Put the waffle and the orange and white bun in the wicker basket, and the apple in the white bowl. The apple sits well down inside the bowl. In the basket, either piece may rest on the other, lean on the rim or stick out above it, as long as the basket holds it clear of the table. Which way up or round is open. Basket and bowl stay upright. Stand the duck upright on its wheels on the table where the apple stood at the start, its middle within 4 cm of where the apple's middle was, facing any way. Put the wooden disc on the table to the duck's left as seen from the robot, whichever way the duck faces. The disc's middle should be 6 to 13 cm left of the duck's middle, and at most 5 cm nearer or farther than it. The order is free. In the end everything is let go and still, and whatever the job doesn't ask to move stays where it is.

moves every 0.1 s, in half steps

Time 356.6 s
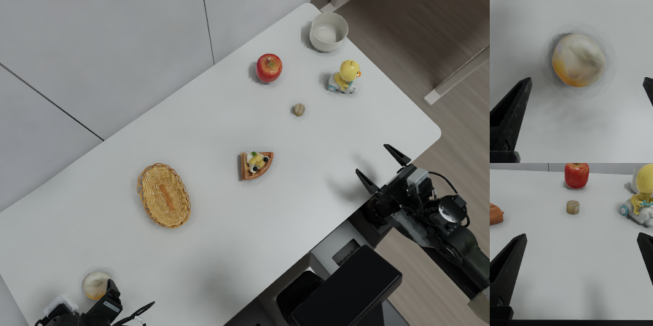C575 R580684302437504578577496563092 L416692220455579541568500574092

L481506507
L484506507498498496500
L485506505
L485508505497498497500
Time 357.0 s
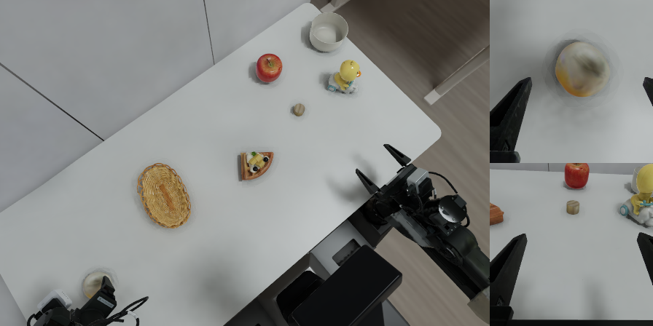C575 R580684302437504578577496563092 L413692221456581539567500574092

L485508505495498496500
L489504504
L494502500
hold
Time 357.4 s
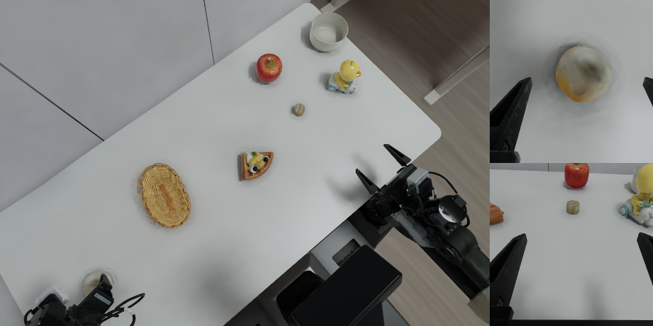C575 R580684302437504578577496563092 L411693222457582538567500574092

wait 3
L496522502
L495544503
L495566503
L499574502
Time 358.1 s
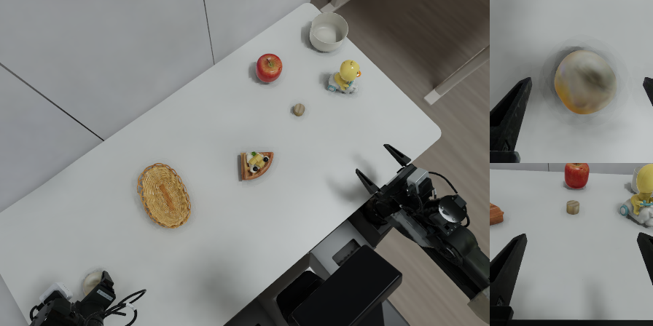C575 R580684302437504578577496563092 L410700224456581539567500574092

L499564502
L500554500
L499540502
L500530500
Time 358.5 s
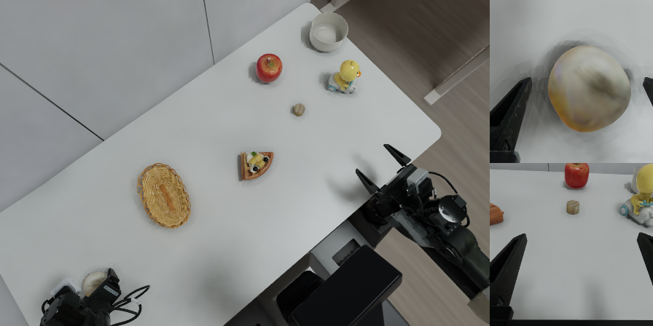C575 R580684302437504578577496563092 L409709224457582538567500574092

L500516500500500500460
L501508498500500500460
L503504500500500500460
L501502498500500500460
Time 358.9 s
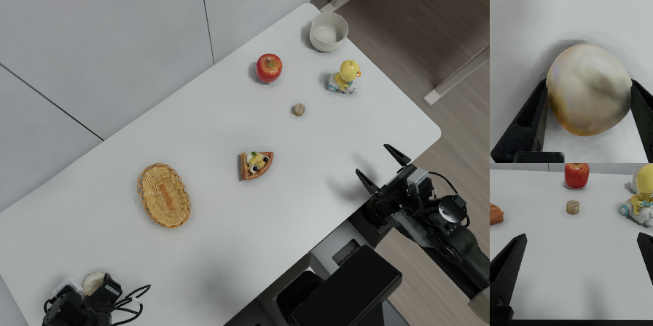C575 R580684302437504578577496563092 L409710224457582538567500574058

L501502498500500500460
L503502500500500500460
L503502500498500499460
L500482500
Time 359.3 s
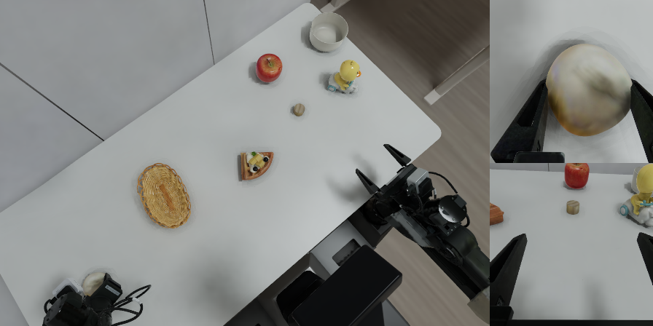C575 R580684302437504578577496563092 L409710224457582538567500574058

L500462500
L501440498
L495416506
L494436508506500505490
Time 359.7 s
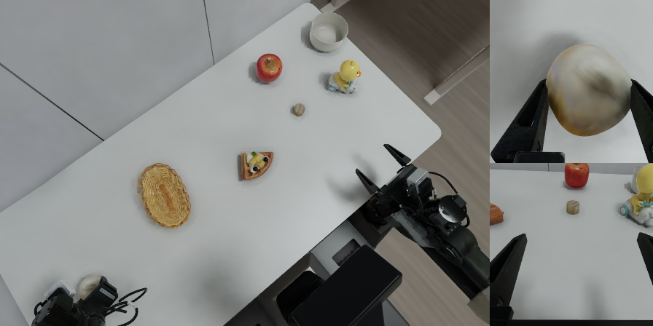C575 R580684302437504578577496563092 L410701223458583537567501575058

L494468508505500504490
L499492504
hold
L500496503
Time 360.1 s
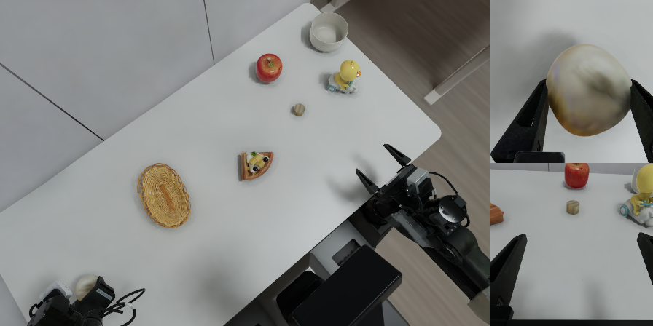C575 R580684302437504578577496563092 L410699223458583537567501575058

L499494502
L499496502
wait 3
L510486522500504500490
L523474544502508501490
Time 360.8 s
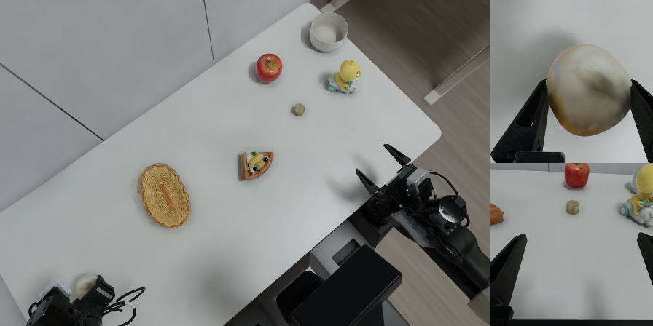C575 R580684302437504578577496563092 L411697226458583538567500574058

L532466564502512501490
L537470568500512500490
L535472570500514500490
L525482548500510500490
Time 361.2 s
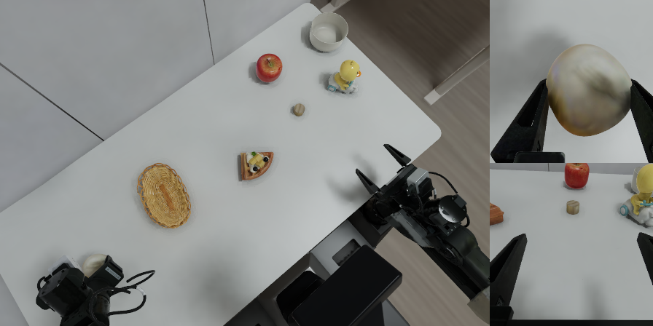C575 R580684302437504578577496563092 L417691237461582541572500569058

L525486548502508501490
L531490556500510500490
L540488571500514500490
L527492549500510500490
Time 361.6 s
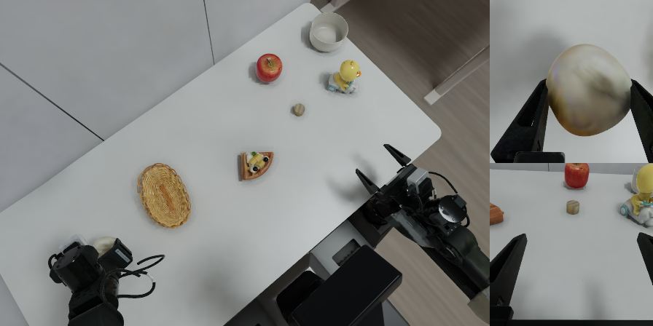C575 R580684302437504578577496563092 L422689248463582544576500564058

L527496549500510500490
L531498556498510499490
L541498572500512500490
L528500550500508500490
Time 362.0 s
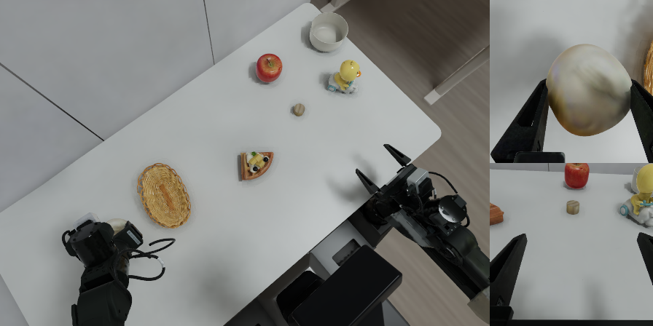C575 R580684302437504578577496563092 L427688258466582546580500560058

L528502547500508500490
L531500556500510500490
L541498572500512500490
L528502550499508502490
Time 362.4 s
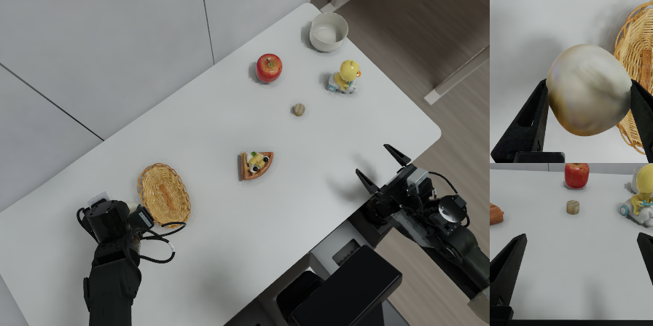C575 R580684302437504578577496563092 L433688268468582547583500555058

L528506550500508500490
L531508556500508500490
L540508571500510500490
L538522564499512502490
